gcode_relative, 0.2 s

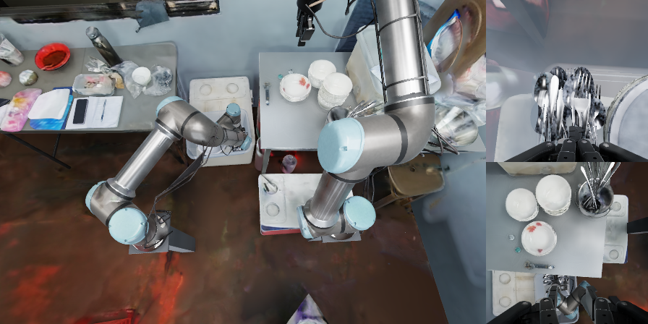R 550 -222 467, -1 0 -100, -100 -1 1, 40. L 618 23 -334, 0 0 -100, -12 99 0, 1. Camera -142 7 1076, 38 -1 -92, -6 -100 -1

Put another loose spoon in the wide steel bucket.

T1 G91 G1 X0.0 Y0.0 Z0.0 A0.0 B0.0 C0.0 S40.0
T2 G91 G1 X0.1 Y-0.8 Z-1.6 A0.0 B0.0 C0.0 S2.0
